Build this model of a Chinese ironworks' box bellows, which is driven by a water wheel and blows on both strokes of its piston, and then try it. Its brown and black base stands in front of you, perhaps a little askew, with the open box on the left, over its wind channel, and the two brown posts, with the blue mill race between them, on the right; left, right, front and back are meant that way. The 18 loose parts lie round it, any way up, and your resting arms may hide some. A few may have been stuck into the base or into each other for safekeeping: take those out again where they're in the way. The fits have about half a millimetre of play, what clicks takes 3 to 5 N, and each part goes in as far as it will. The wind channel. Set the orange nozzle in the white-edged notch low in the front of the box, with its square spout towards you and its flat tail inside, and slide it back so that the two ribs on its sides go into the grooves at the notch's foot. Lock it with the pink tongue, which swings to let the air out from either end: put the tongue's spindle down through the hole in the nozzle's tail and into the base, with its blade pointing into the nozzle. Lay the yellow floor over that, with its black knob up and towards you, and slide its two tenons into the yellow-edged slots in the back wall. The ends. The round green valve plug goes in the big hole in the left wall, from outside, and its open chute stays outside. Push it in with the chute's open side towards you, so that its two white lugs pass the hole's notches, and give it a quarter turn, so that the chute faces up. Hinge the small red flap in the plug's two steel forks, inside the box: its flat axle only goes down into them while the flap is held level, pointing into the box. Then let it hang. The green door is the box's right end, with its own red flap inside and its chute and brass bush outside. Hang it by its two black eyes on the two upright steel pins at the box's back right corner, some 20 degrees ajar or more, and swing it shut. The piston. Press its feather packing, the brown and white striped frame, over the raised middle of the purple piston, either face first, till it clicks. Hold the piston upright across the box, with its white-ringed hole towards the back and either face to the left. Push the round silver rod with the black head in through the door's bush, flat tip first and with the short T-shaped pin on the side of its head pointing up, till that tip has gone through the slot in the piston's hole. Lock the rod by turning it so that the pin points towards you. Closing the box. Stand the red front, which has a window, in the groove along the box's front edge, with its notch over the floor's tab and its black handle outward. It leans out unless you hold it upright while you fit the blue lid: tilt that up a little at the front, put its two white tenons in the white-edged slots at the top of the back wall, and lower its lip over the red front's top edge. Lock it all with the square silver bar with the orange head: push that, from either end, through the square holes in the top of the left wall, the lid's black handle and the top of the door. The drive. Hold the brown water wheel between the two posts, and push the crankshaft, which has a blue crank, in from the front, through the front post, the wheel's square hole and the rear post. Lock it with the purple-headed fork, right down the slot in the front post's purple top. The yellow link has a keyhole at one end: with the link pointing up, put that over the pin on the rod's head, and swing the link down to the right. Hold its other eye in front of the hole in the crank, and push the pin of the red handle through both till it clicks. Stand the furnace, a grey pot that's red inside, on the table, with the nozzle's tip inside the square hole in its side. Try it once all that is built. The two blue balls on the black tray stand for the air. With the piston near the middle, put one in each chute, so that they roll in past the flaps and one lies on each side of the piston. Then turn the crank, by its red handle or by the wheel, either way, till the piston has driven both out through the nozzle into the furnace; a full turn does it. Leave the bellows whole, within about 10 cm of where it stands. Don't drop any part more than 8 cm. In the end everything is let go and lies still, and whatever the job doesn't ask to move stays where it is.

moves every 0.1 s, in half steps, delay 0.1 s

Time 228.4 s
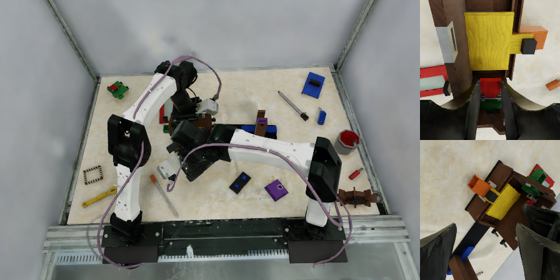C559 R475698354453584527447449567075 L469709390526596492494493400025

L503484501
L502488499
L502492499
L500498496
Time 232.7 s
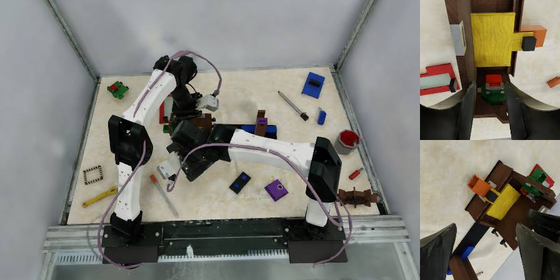C559 R475698354453584527447449567075 L470702392528596494493496400035

L479480484491500504500
L481498485489500505500
L487500491493502504500
L489498496
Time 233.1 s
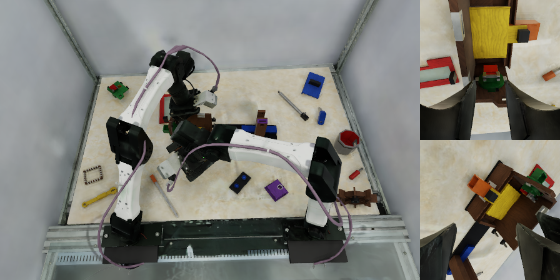C559 R475698354453584527447449567075 L469700390527596492493494400035

L490498498
L490498498
L495496498
L496496495
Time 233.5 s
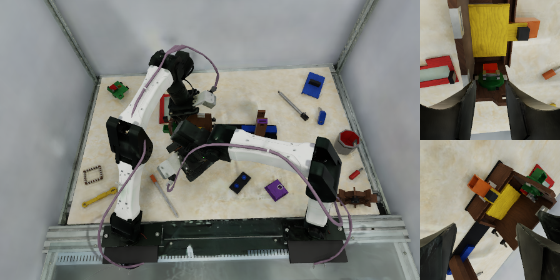C559 R475698354453584527447449567075 L468700391527596492493494400035

L497498495
L498500492
L498500492
L498500492
L498500492
L498500492
L498500492
R498500479 L498500492
R499500458 L498500492
R500500440 L498500492
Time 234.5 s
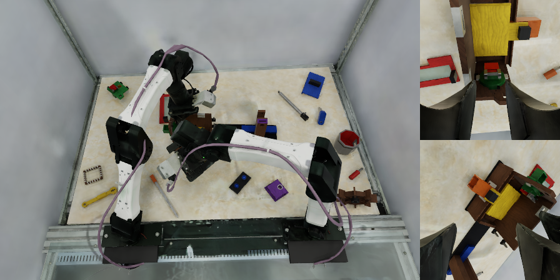C559 R475699353454585526446450567075 L468699391527596492492494400035

R502492430 L498500492
R503480434501504506500 L498500492
R508470438502506508500 L498500492
R509468440503508510500 L498500492
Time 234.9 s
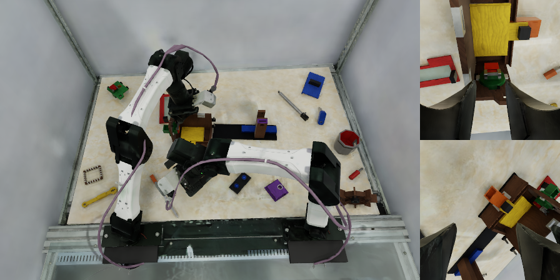C559 R474702342456586524442452566075 L468699391527596492492494400035

R508472438504508507500 L498500492
R515472444501514506500 L498500492
R522470449499520507500 L498500492
R546462498493536508500 L496500493
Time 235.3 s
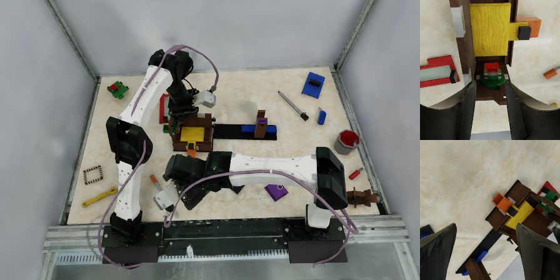C559 R473700332454585525444451567075 L468699391527596492492494400035

R566452539489550510500 L496500493
R589442586486564512500 L496500493
R603436614485574514500 L496500493
R613428621484578517500 L496500493
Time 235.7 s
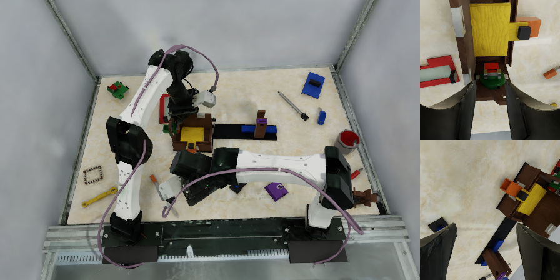C559 R483697340460586530464455582075 L468699391527596492492494400035

R614424611484576521500 L496500493
R620424595484574521500 L497500479496500502540
R625428583485572523500 L495500467496500502540
R630430570483572524500 L493502454496500502540
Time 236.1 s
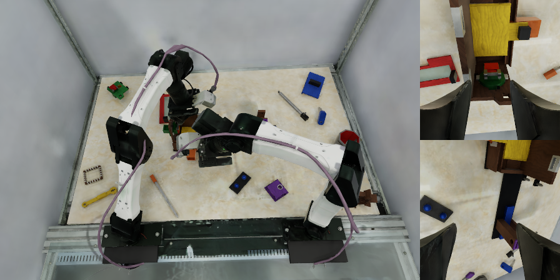C559 R501689360468586540503458591075 L467701390526596490493492401073

R635434561484570526500 L495490449502500499517
R500500500500500500500 L500500500500500500512
R500500500500500500500 L500500500500500500500
R472508485501488497500 L507490514
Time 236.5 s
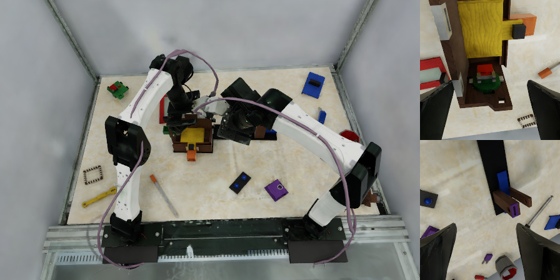C559 R512685366472586543522462590075 L467701390525596490492492401090

R504502507 L501508497
R512496516501506502500 L498508492
R504496507 L497502495
R502496504 L499502494
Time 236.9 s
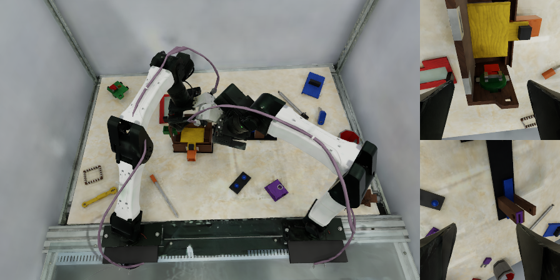C559 R512686366472586542522463590075 L468702390525596490492492401090

R502496504 L499502494
R502496504 L500502496
R499496503 L498502496
L498502496
L500502496
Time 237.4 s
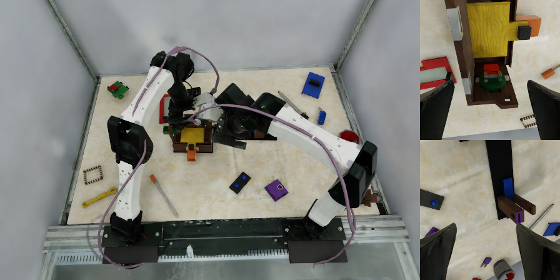C559 R512686367472586542523463590075 L468702390525596490492491401090

L500502496
L498486496505500497500
L498472496511500495500
L500462500520500490500
L504446509532500484500
L510436520544500481500
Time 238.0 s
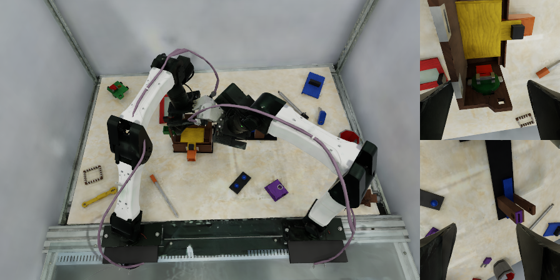C559 R512686367472586543523463590075 L467703387525596487492489401091

L512428525549500478500
L515412539551498477500
L520404559551496477500
L517410585552484483500
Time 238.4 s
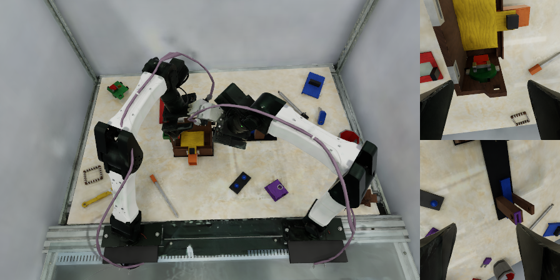C559 R512686367472586543523463590075 L464696380527596491492493401091

L512422606550474489500
L496438620550458493500
L481458630549448500500
L460482642547430506500
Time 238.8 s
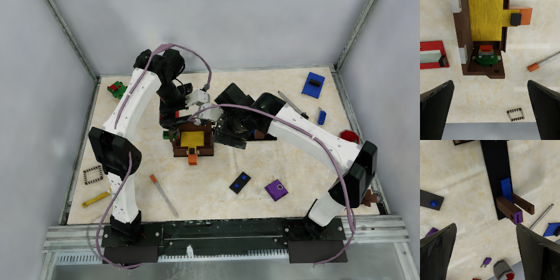C559 R512685367471586543523463590075 L462688384527596500506499400091

L451490655551418508500
L447488669561410506500
L446482680569404504500
L446480685576402501500
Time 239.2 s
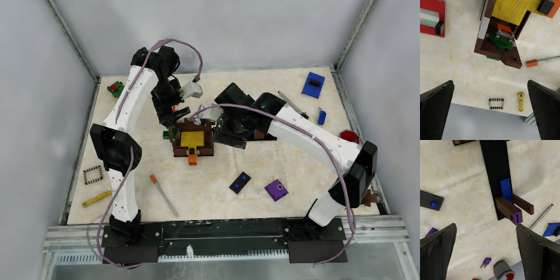C559 R512685367471586543523463590075 L452691391513599510541504409091

L445484687578402500500
L445486687581402498500
L441490685583402497500
L438492682585402496500
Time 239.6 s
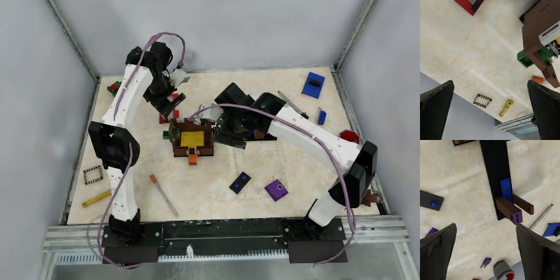C559 R512685367471586543523463590075 L443694401499597526575518436091

L434488684589402495500
L430486684593402495500
L426482681595402494500
L421482679599404494500
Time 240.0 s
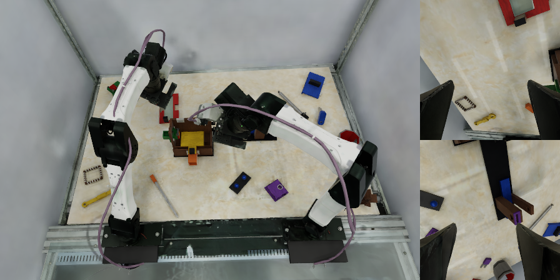C559 R512685367471586543523463590075 L432701413480590538594529482091

L417480676604404494500
L409484674606406495500
L405484674609406496500
L395492672614408496500
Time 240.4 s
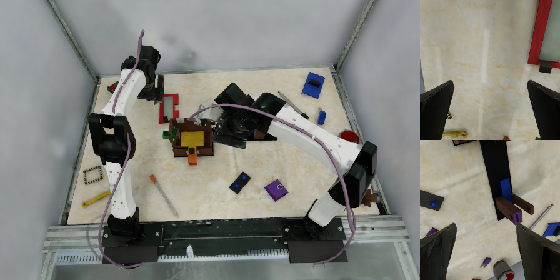C559 R512685367471586543523463590075 L422707422464582544593529521091

L385500670615408495500
L382518660610420497500
L381526658607430501500
L401522644594450505500
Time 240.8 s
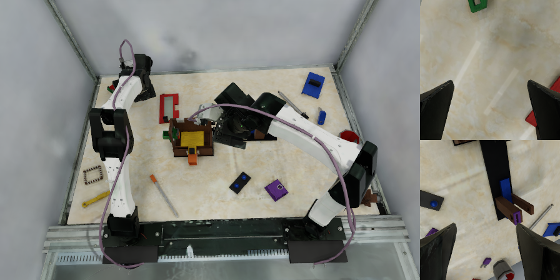C559 R512685367471586543523463590075 L408722431448572545579520559091

L420508633584464508500
L437476626574478510500
L445454620570484510500
L450436611564486513500
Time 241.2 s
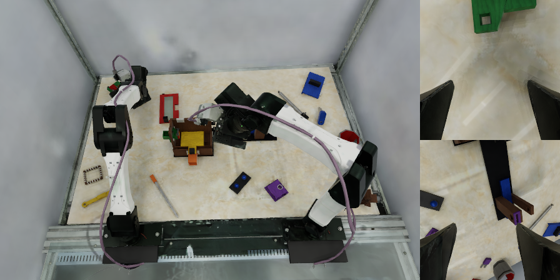C559 R512685367471586543523463590075 L401736437444568547572513568091

L455426604562488512500
L461422597559488511500
L465422593557490512500
L468420589555490513500
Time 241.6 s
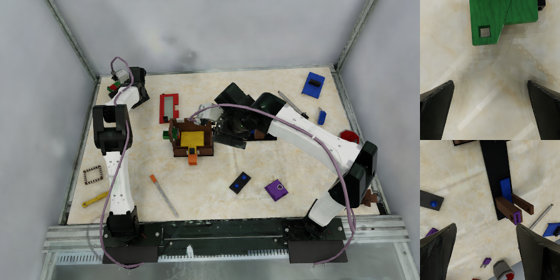C559 R512685367471586543523463590075 L399736439443567548571511569091

L467420587555490513500
L469420586554490511500
L469420586554490511500
L470420584553490512500
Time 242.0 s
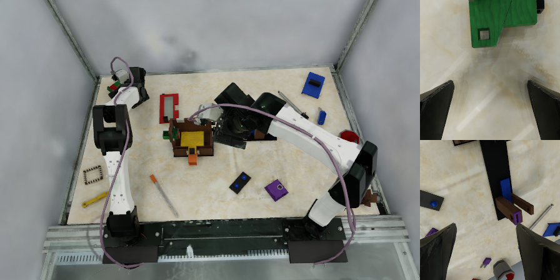C559 R512685367471586543523463590075 L399736440442566549571510570091

L476424579550492511500
L484432572546494508500
L494442565540498505500
L499450558537500502500
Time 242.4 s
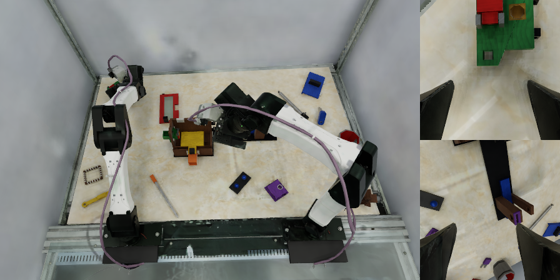C559 R512685367471586543523463590075 L395732444438559551568508573091

L502458550531502500500
L503468543527502500500
L503474534522502500500
L502478528518502500500
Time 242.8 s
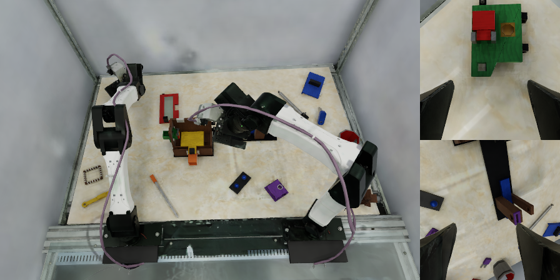C559 R512685367471586543523463590075 L395729448437554556568502574091

L503484521513502498500
L503492512508500498500
L504496507
L504500503
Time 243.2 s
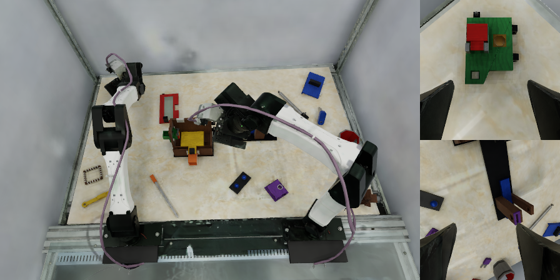C559 R512685367471586543523463590075 L395727450437551559568499574091

hold
hold
hold
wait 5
L495512503
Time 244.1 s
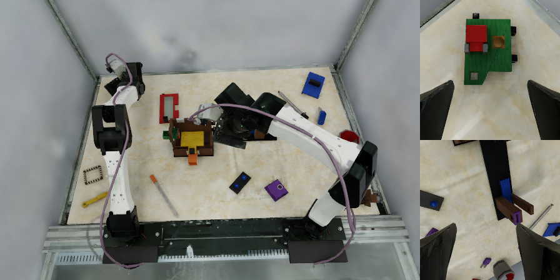C559 R512685367471586543523463590075 L395726450437551559567498574091

L486522507498502496500
L486522507
L479518512
L476510514
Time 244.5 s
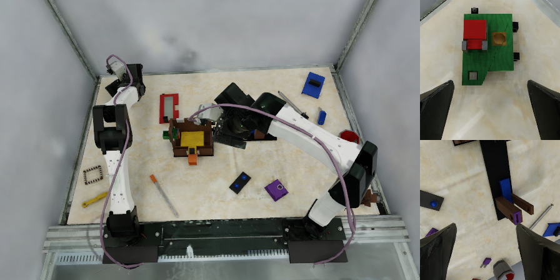C559 R512685367471586543523463590075 L394731450438553558568499574091

L477504518
L483502515
L485502514
L484502517
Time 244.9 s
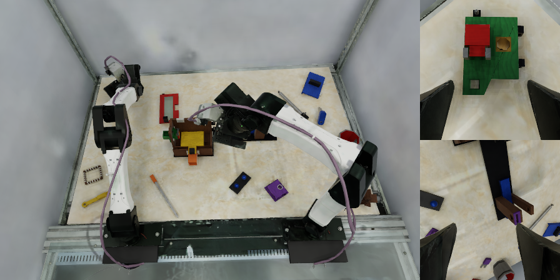C559 R512685367471586543523463590075 L392732452438553558567498574091

L485498514
L484498512
L483498511
L486498512503504501487
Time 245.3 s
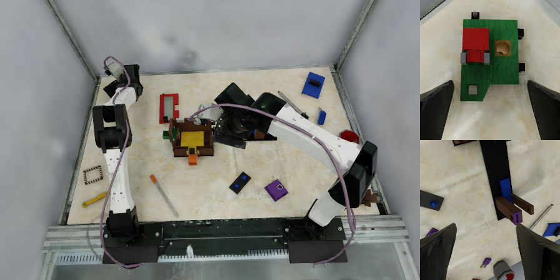C559 R512685367471586543523463590075 L391733453438553558567497574091

L487498511503504501487
L488498508503504501491
L490498507
L490498507
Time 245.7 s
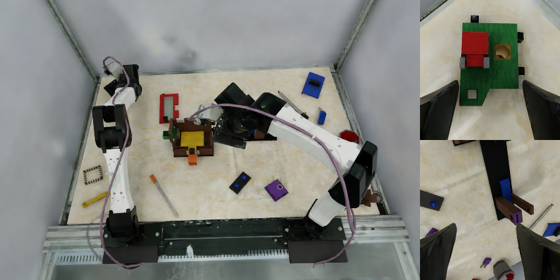C559 R512685367471586543523463590075 L391733454438552559567496574078

L491498504
L491498504
L491498504
L495498503
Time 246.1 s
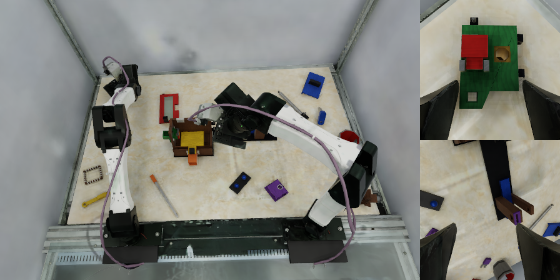C559 R512685367471586543523463590075 L390733454438552559568496574078

hold
hold
hold
hold
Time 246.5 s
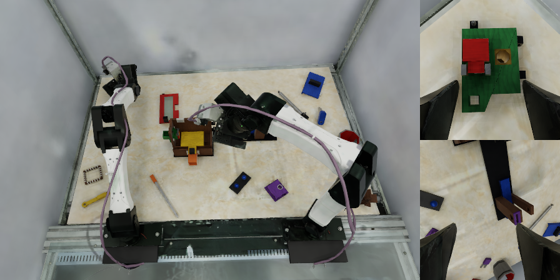C559 R512685367471586543523463590075 L389733455439552560568496573078

hold
L500500500500500500495
L499500503500500500495
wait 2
L499498503500500500493
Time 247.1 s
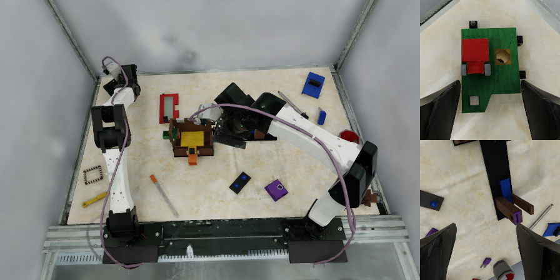C559 R512685367471586543523463590075 L389734455439552560568496573074

L499496503500498500493
L498496501500500500495
hold
L500504496
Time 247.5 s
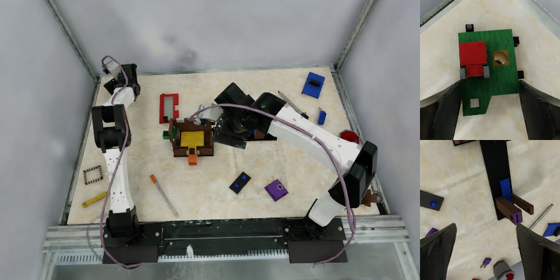C559 R512685367471586543523463590075 L389733456439551560568496573067

L500504496
L500504496497498499493
L500504496497498499493
L500502496497498499495
L500502496497500499495
